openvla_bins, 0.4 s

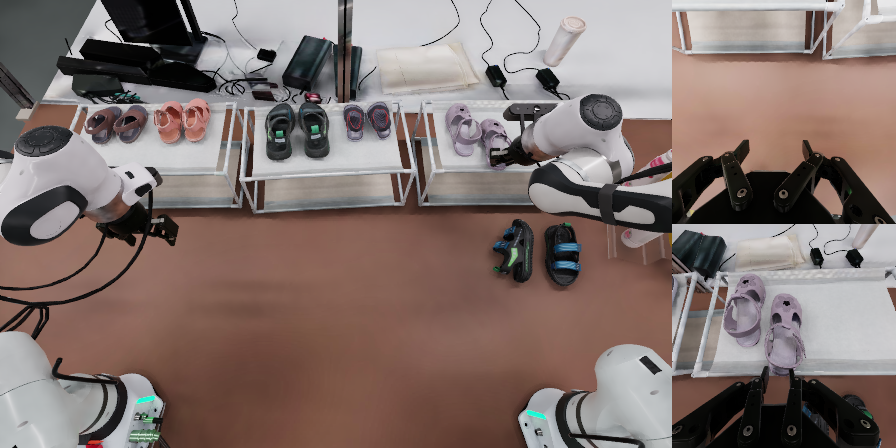R 439 -165 963, -2 4 100, 100 -2 3, 36. L -418 42 834, 1 46 89, 100 -1 -1, 83. Camera 1012, 0 -46 -89

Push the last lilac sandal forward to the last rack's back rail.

128 95 148 129 129 128 106 128 128 128 128 128 128 250
